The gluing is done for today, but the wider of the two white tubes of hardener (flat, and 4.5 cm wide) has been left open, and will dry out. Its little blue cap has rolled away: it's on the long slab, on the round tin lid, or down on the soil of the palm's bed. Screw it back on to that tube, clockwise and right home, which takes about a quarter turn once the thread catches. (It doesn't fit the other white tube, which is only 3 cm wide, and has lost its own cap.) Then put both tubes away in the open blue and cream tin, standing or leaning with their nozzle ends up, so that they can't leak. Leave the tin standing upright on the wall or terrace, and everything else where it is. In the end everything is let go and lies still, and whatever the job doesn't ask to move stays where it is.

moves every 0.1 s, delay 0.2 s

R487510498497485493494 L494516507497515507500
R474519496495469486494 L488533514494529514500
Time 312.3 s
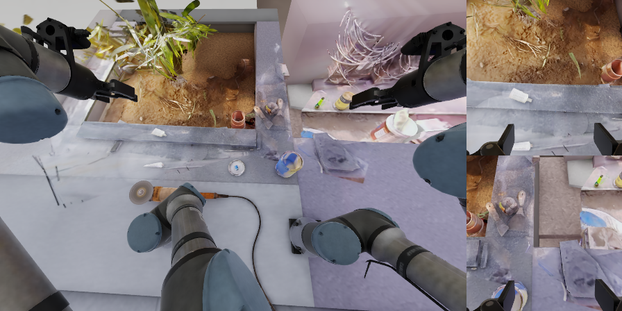C567 R594590326503590543600499495088 L412588335505589545600496497087

R457532494493455480488 L481554523490543520492
R445541492491445477488 L476569530488553524492
R437547491491440475487 L472580534487558524487
R432551490490437475488 L470585536487562523487
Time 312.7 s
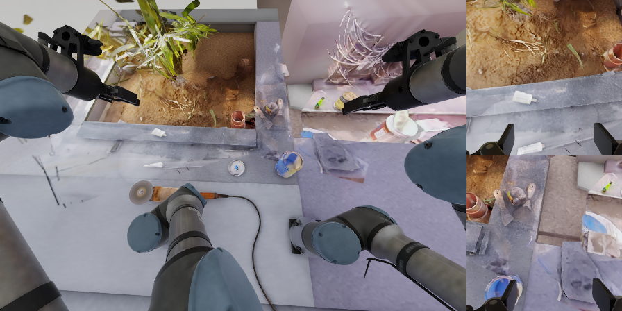C567 R587595325503592540597488522082 L409596339504592539596507472087

R430552489490435476487 L469589537487563521487
R429553489490434477489 L469590538486564519491
R428554489490434478486 L469591538486565517489
R428554489490433479488 L469591538486566515491
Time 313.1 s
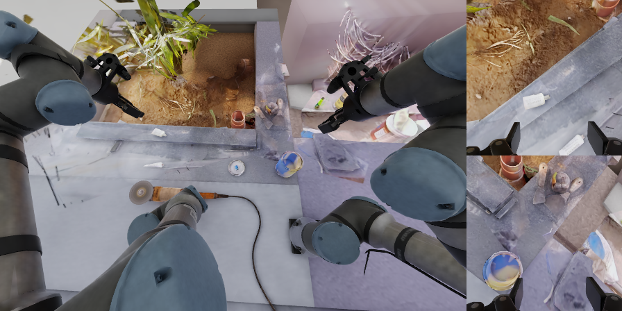C567 R570607323502594533568474568070 L401617348503596527566518427074

R428554489491433481486 L470591538486566513493
R428554488490433482488 L470591537485567511495
R427554488490432484486 L474593532485567509500
R427554488490432485488 L478596527485567507500
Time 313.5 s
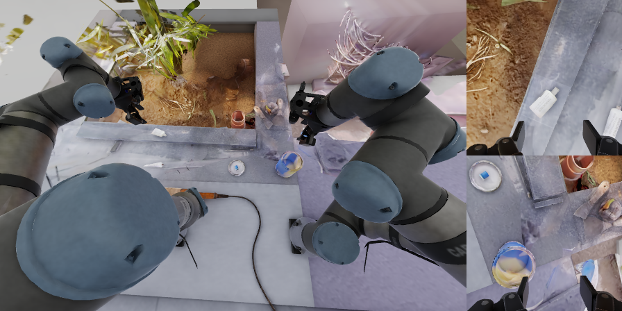C567 R553620321502596526516474595058 L394639358502599514516513402065

R427554488491432486486 L485592518489551504500
R428554489491431487488 L491588511492535502500
R428555489491431488489 L495565506496520501500
R428555489491431490491 L498544502498510500500
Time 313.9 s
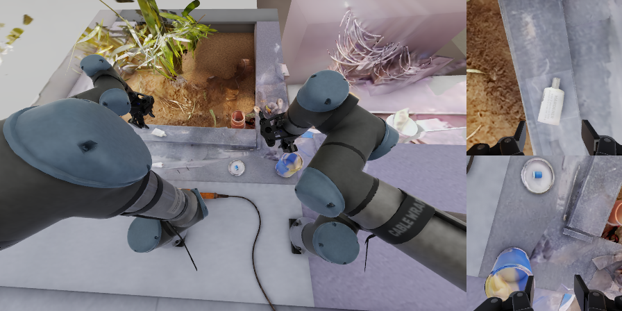C567 R535633319501598519459483590046 L389661364500600502466502406065

R428555488491431491495 L500525501499504500500
R428555488491431492500 L500513500
R429556488491431494500 L500507500
R431558489491430495500 L500504500
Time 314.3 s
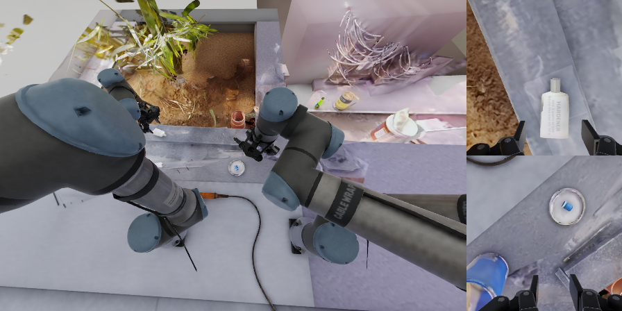C567 R520644317501599513420493559038 L389671364500600500459501409065

R442565491491430497500
R454572493491430498500
R470574495493447499500
R482574497495464499500
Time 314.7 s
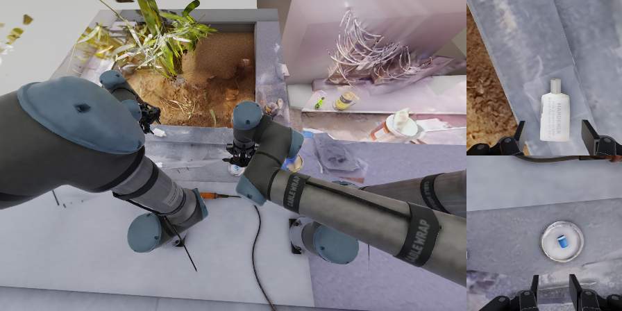C567 R502661314500600504400500498037 L389672364500600500459500409065

R492556498497480500500
R496538499499490500500
R499522499499495500500
R500511499
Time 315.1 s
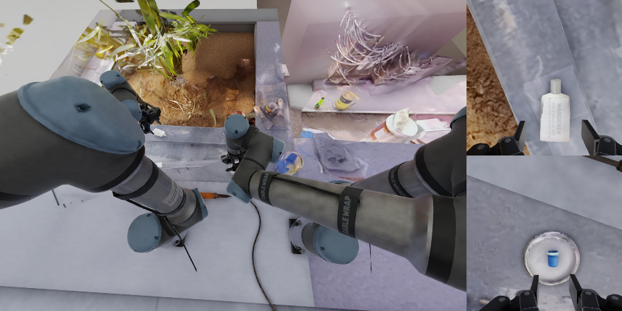C567 R498676314500600500405500469037 L389672364500600500459500409065

R500506499
R500503500
hold
hold
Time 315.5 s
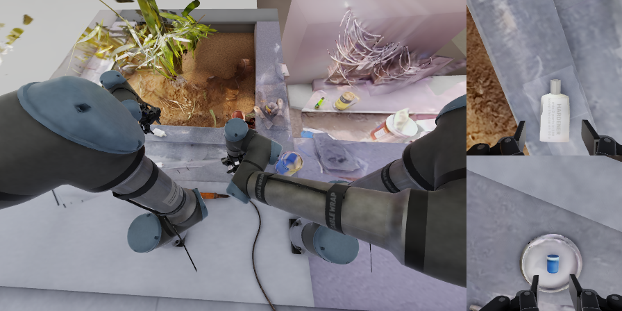C567 R498679314500600500406500467037 L389672364501600500459500409065

hold
hold
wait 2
R500504498500501500492 L502506497500501500484
R500510496501502500492 L504512495500502500484
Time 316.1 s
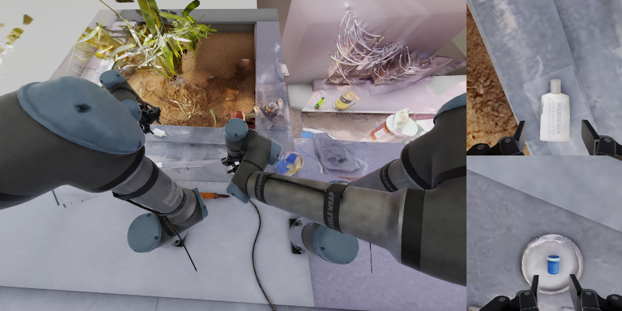C567 R498679314500600499406500466037 L389672364500600500459500409065

R500518496501503500492 L505521493500502500484
R500525495 L506529492
R501525497 L505530494499501500493
R501524498 L504528496
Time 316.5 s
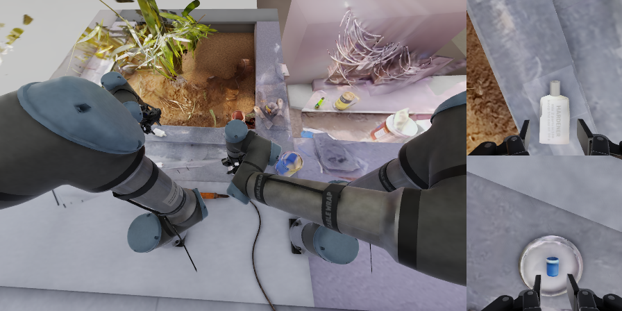C567 R498682313500600500405500468029 L389675363500600501458501409049

R501519499 L502523497
R501515499 L501518498
R500510499 L501512498
R500506499 L501508498
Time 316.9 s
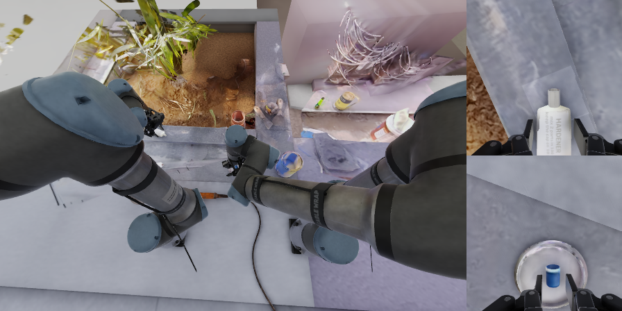C567 R498687313500600500405500469029 L390680363500600500457500410049

R500503499 L501506498
R501502500 L501504499
L501503499
L501503499
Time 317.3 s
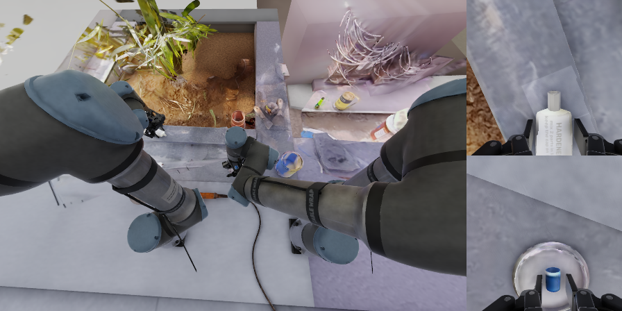C567 R498688313500600500405500469029 L390682363500600500457500410049

L501503499
L501503499
L501503499
L501503499
R500500500500500500471 L501500499
R500499500500500500471 L501498499
R500499500500500500471 L501498499
L501498499
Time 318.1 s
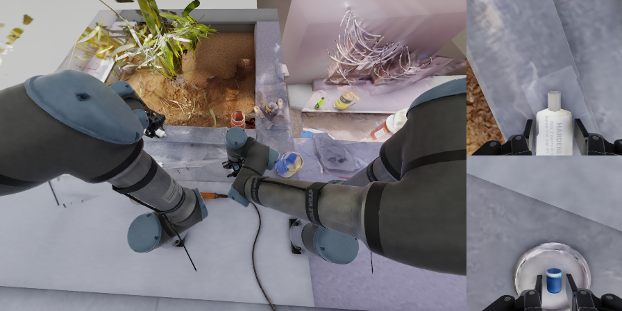C567 R498689313500600500405500469029 L390682363500600500457500410049

R500499500500500500482 L501498499500500500460
R499499500500500500483 L500498499500500500460
R499499500500500500483 L500498500500500500460
R499499500500500500483
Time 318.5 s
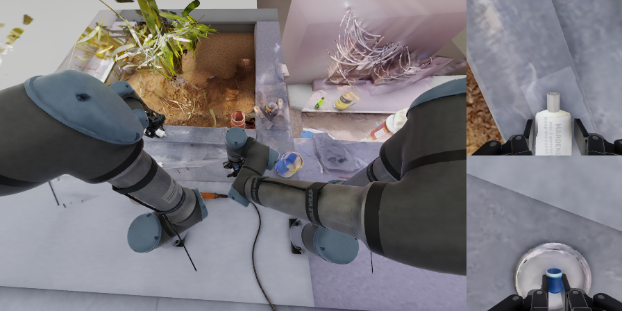C567 R498689313500600500405500469017 L390681362500600500457500410049

R499483500 L500481500500500500461
R499467500 L500463500500500500461
R497447503504505509490 L513444492500487493461
R495432506509510517490 L527430483499474487490
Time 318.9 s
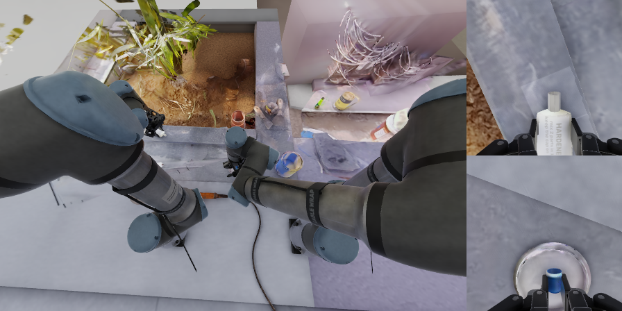C567 R498687313500600500405500469017 L390679362500600500457500410039

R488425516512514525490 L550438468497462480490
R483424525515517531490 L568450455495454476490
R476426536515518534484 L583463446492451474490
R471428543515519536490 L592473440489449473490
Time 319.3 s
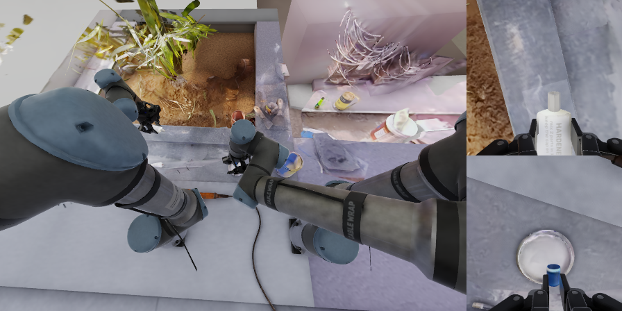C567 R496670315486599508404488476010 L398664357512599500478502402039

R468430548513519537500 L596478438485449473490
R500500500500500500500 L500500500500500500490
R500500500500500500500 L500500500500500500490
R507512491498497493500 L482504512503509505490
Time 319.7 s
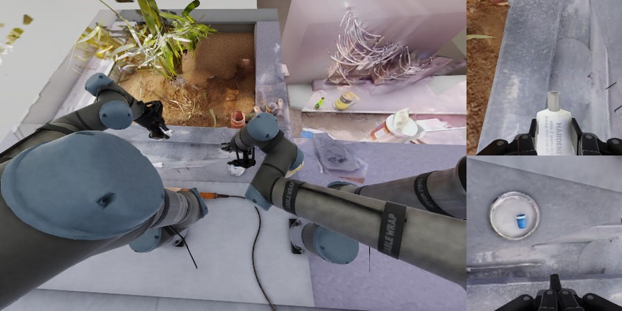C567 R490656324464591522407467487000 L416657345530595500514496401039

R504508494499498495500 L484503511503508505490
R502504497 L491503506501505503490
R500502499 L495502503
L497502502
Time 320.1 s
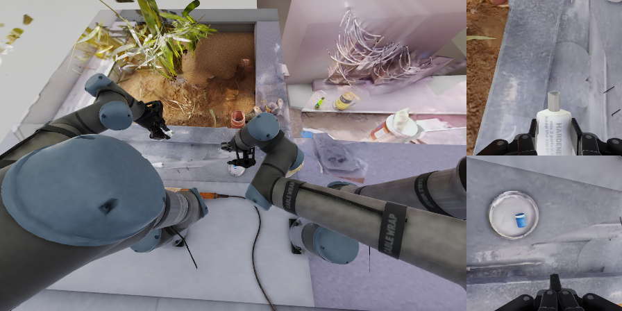C567 R491657323467592521406469486000 L415658346529596500511497401039

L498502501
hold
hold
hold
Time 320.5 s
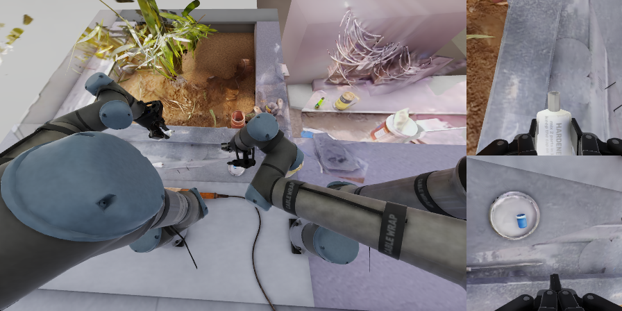C567 R491657323467592521406469486000 L414658346528596500510497401039

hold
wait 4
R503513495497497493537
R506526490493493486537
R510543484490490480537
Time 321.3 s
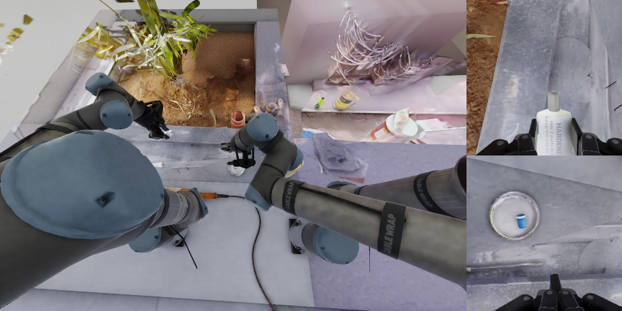C567 R491658323467592521406470486000 L414658347528596500510497401039

R513555479488488475537
R514559477486487473525
R514559477485487473510
R511544482488490479500
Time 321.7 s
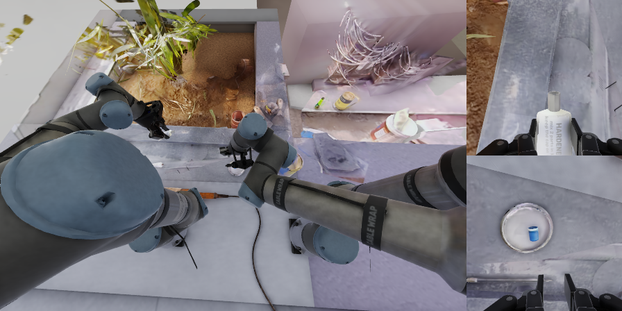C567 R493668319482598511403485480038 L414658347528596500510497401039

R508530488492493486500
R505517492495496492500
R502508496497498496500
R501504498
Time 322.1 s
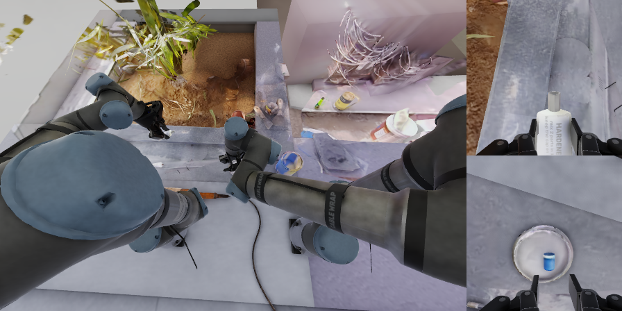C567 R495678315498600501404498473037 L414658346528596500510497401039

R500502499
R500501499
hold
hold
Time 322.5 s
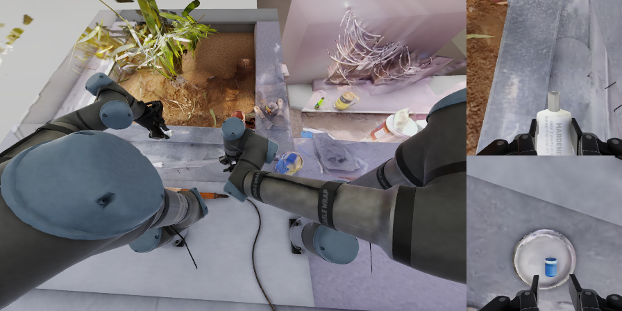C567 R495679315500600499404499472037 L414658346528596500510497401039

hold
hold
R501505501501501500489
R502511501501502500489
R503520501501503500489
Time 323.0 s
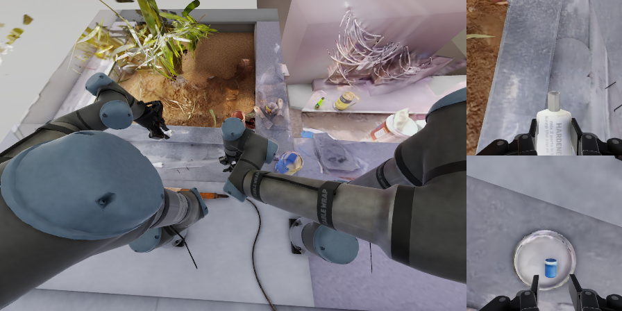C567 R495679315500600499404499472037 L414658346528596500510497401039

R503527500
R503527500
R502524500
R502519500
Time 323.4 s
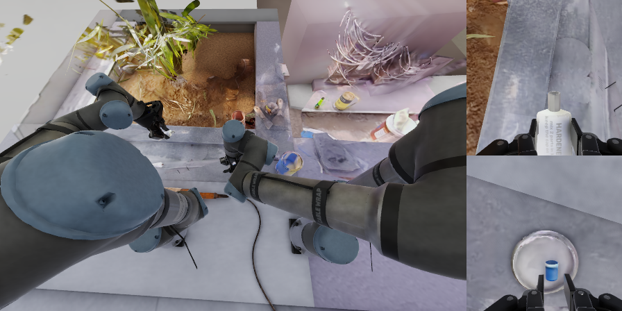C567 R496684315499600500403499474026 L414658346528596500510497401039

R502515500
R501510500
R501506500
R501504500
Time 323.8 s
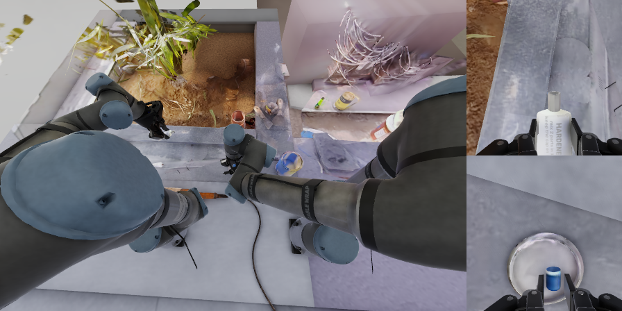C567 R496688315499600500403499475026 L414658346528596500510497401039

R501502500
R501502500
hold
hold
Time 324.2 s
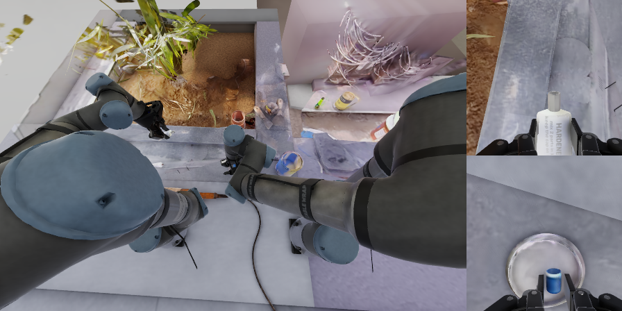C567 R496689315499600500403499475026 L414658346528596500510497401039

hold
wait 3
R500499500500500500474
R500499500500500500474
R500499500500500500474
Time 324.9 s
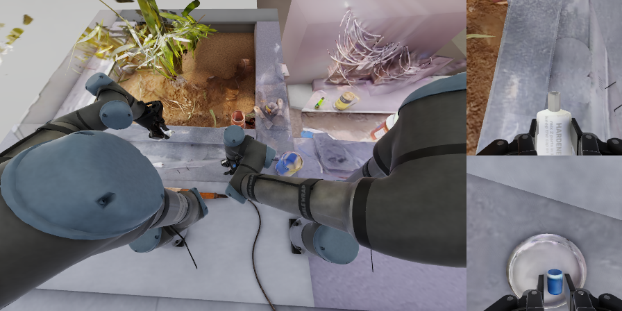C567 R496689315500600500403500475026 L414658346528596500510497401039

hold
R500483500500500500483 L518496489497488493490
R500466500500500500483 L536492478493477487490
R497445503505504509483 L559487463488467481490
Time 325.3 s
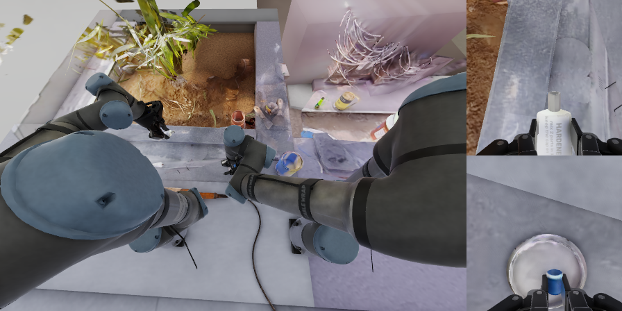C567 R496689315500600500403500475017 L414658346528596500510497401039

R495430506509508517490 L575484453484461478490
R488423516513512525490 L586481446481458476490
R484421524515515530490 L592480442478458475490
R478422534516516534490 L595480440475458474490
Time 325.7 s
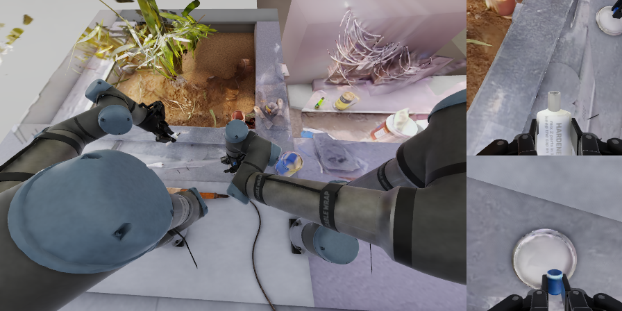C567 R495676316492600505403493479017 L428655337543590500535483408039

R474423541516516536490 L597480439473459474490
R471425546515516537490 L597480438470461474490
R469426548514515538490 L597479438469462474490
R468426547513515539490 L585478461475472480490
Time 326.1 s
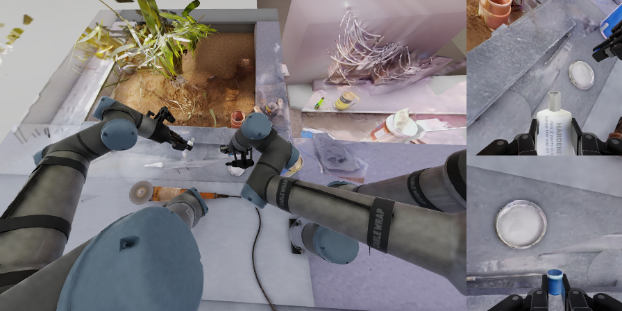C567 R490657324466592521406468489017 L451650323561579501558456431039

R467426546512514539490 L573476485483481486490
R470448519509510530490 L550481498490490492490
R473470494506507520490 L532487503495495496490
R482486484503504512490 L518492503498498498490
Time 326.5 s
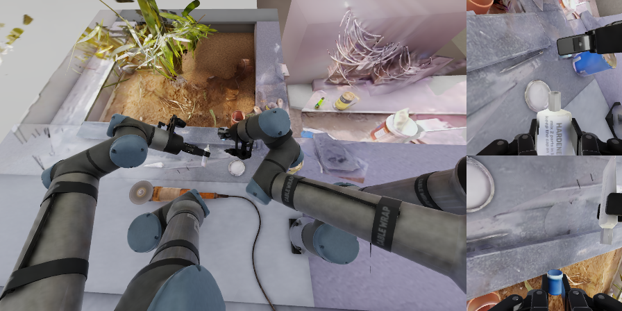C567 R482640335443574536419441494017 L470645314572569501562435456039

R488496483501502506490 L509496502
R494498489501501503490 L504498501
R497499494 L502499501
R499500497
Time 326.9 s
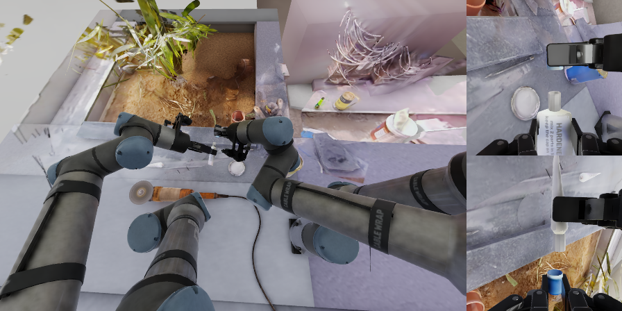C567 R478637333438568540425434495017 L475643314574568501562434458039

hold
hold
hold
hold
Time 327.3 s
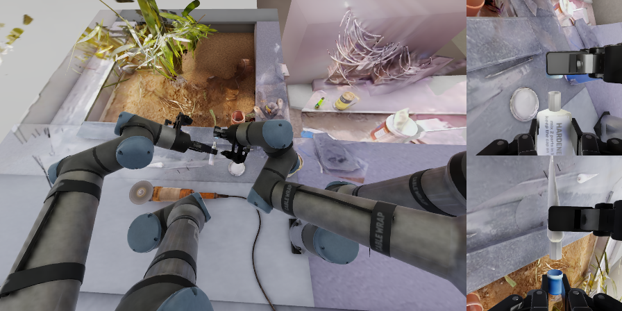C567 R477637331437567540426433495017 L475643315574568501562433458039

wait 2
R500500500
R499500499
R499500498
R499501497
R499501496
R499501496
R499501496501501500490
R499501496
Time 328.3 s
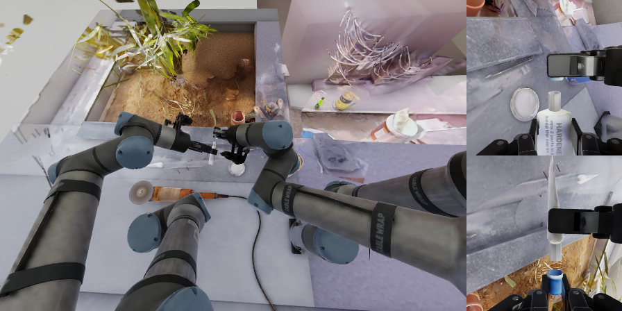C567 R477637331437567540426433495017 L475643315574568501562434458039

R499501496
R499501496
R499501496
R499501496
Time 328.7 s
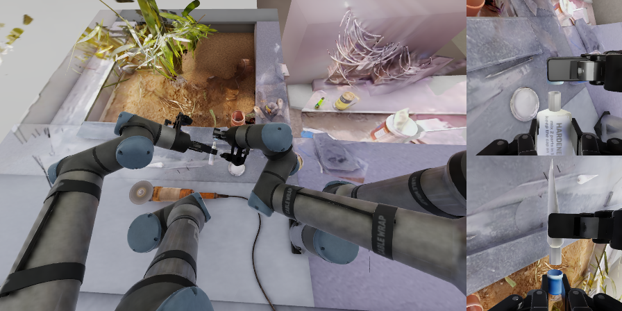C567 R477637330438566541426433495017 L475643315574568501562434458039

R499501496
R499501496
R499501496
R500501497
